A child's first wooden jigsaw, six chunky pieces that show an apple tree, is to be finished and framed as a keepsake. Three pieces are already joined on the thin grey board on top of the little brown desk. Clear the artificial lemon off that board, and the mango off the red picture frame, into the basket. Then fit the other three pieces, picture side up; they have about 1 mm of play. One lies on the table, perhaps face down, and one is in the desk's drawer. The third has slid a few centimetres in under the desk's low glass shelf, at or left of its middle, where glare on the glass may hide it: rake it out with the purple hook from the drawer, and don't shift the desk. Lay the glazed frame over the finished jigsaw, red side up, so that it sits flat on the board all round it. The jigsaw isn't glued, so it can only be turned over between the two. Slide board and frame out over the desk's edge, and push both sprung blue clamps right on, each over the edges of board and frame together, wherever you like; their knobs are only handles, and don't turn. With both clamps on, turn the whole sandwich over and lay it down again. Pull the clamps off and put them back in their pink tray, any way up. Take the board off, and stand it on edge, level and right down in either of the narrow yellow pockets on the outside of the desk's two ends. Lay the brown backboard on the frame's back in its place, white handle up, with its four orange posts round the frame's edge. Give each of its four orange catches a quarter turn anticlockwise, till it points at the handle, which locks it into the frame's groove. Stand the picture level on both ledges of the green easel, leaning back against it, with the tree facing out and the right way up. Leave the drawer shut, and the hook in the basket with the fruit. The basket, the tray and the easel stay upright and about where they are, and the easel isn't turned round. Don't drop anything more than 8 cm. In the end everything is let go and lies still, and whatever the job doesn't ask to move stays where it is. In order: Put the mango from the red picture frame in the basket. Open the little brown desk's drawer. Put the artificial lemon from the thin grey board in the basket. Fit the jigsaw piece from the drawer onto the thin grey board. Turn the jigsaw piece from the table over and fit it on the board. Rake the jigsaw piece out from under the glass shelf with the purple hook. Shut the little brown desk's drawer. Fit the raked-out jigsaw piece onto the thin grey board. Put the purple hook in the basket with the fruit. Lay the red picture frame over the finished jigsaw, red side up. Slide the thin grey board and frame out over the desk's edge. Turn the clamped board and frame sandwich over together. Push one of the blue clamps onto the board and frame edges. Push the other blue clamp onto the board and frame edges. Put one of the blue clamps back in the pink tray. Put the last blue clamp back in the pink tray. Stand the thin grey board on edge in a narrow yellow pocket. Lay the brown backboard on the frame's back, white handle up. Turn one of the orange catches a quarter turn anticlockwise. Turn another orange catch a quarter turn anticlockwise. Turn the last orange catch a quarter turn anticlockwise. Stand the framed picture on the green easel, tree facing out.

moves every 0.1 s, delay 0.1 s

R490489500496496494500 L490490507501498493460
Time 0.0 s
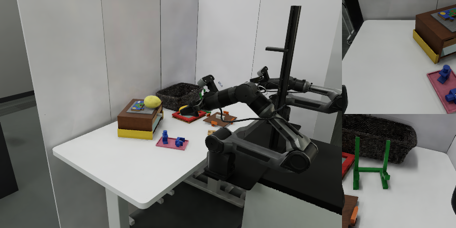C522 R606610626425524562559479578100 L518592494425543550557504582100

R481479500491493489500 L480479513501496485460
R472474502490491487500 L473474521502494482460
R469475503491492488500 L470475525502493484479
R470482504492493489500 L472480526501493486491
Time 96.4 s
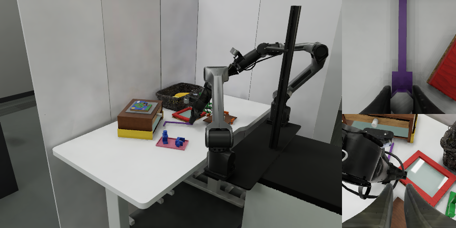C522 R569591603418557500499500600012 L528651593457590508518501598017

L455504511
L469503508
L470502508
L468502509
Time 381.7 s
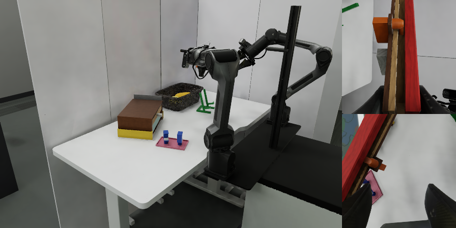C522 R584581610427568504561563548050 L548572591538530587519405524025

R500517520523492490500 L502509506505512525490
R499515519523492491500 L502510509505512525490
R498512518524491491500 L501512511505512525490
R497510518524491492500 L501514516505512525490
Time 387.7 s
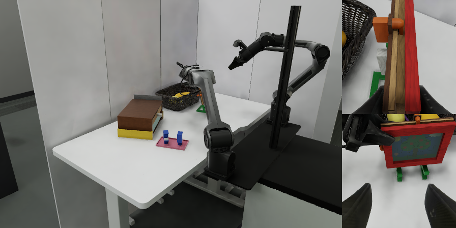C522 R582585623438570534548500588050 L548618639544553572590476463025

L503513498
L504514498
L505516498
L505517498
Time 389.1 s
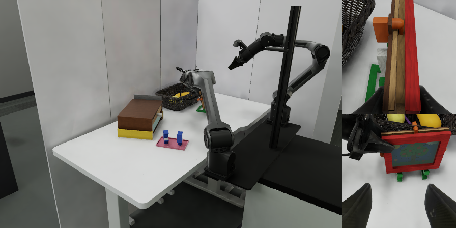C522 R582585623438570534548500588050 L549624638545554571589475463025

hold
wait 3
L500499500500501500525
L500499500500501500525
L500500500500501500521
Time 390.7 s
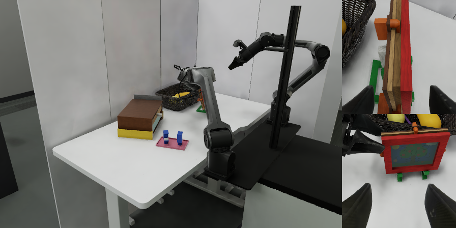C522 R582585623438570534548500588050 L545619632545554571589475462049

L479469466
L478468465
L485478476
L493489487
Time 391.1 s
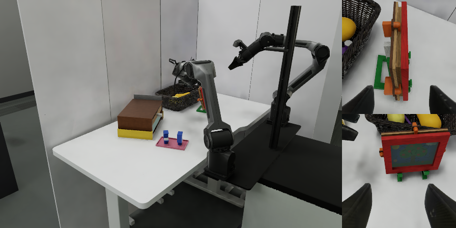C522 R582585623438570534548500588050 L538609623545553572589475462049

L498498495
L501502497
L501501498
L501501498
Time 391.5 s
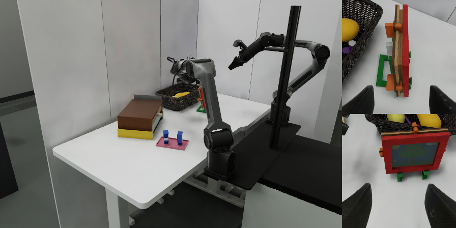C522 R582585623438570534548500588050 L537607621545553572589475463049

L501501498
hold
hold
hold
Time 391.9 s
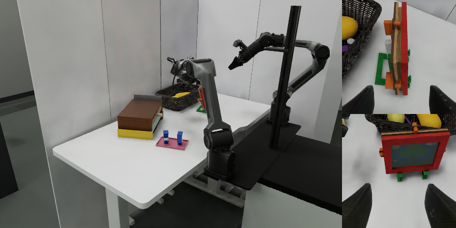C522 R582585623438570534548500588050 L537607620545553572589475462049

hold
hold
hold
hold
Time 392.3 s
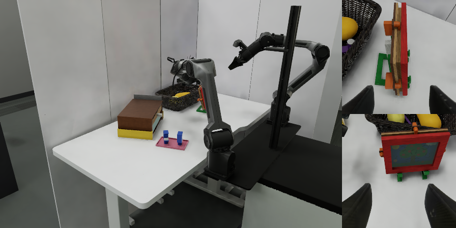C522 R582585623438570534548500588050 L537607620545553572589475462049

hold
hold
hold
hold
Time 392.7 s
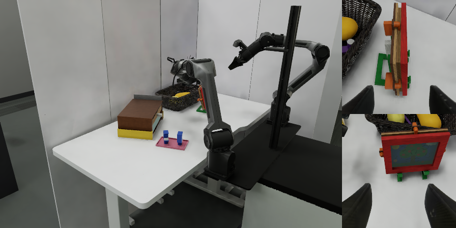C522 R582585623438570534548500588050 L537607620545553572589475462049

hold
hold
hold
hold
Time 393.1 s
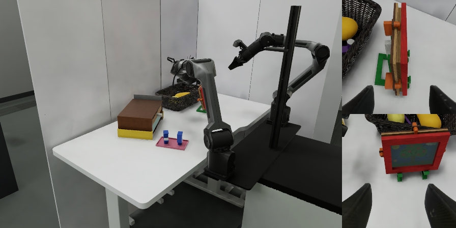C522 R582585623438570534548500588050 L537607620545553572589475462049

done
